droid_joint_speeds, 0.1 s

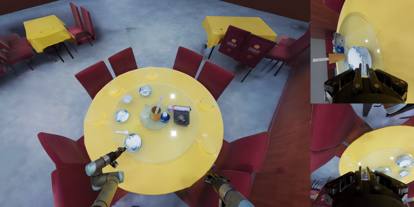R joints 45 -128 111 -95 -71 -41, 369 -303 407, 46 1 -89, -1 100 0, 19. L joints 99 -72 132 -189 -126 -53, 536 311 119, 58 -49 -64, -49 42 -77, 17. Camera 312 24 1224, 55 3 -83, 5 -100 0

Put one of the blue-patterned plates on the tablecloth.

[0.00, 0.00, 0.00, 0.00, 0.00, 0.00, 0.78, -0.03, 0.04, -0.01, -0.04, 0.02, -0.03, 0.80]
